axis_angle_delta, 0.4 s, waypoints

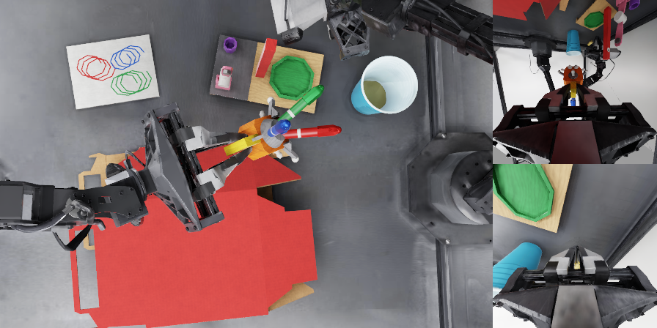R 297 -238 35, 3 -16 -99, 98 21 0, 4. L 58 -43 262, 35 -86 -38, 93 37 2, 12. Camera 1 -9 867, 6 -7 -100, -2 -100 7

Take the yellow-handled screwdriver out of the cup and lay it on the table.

right position: 0.3 0.0 -1.0; rotation: 0.35 -0.94 -0.06 1.1; gripper: 0.0
left position: 0.0 0.0 0.0; rotation: 0.20 -0.94 -0.27 0.1; gripper: 0.0
